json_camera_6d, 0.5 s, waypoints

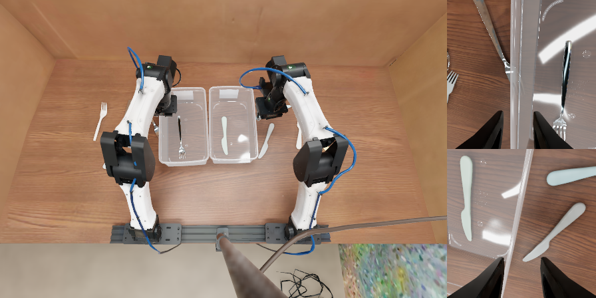R 145 -117 840, -20 35 92, 95 -15 26, 33. L -229 -130 841, -25 27 93, 97 -1 26, 26. Camera 899, 4 -32 -95
{"right": {"position": [0.145, -0.117, 0.840], "rotation": [-0.226, -0.926, 0.303, 0.953, -0.146, 0.264], "gripper": 0.033}, "left": {"position": [-0.229, -0.130, 0.841], "rotation": [-0.075, -0.963, 0.259, 0.965, -0.005, 0.261], "gripper": 0.026}}

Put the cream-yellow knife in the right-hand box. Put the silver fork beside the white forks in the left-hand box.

{"right": {"position": [0.219, -0.115, 0.827], "rotation": [-0.322, -0.910, 0.263, 0.935, -0.261, 0.241], "gripper": 0.035}, "left": {"position": [-0.277, -0.153, 0.823], "rotation": [-0.017, -0.978, 0.208, 0.984, 0.020, 0.176], "gripper": 0.027}}
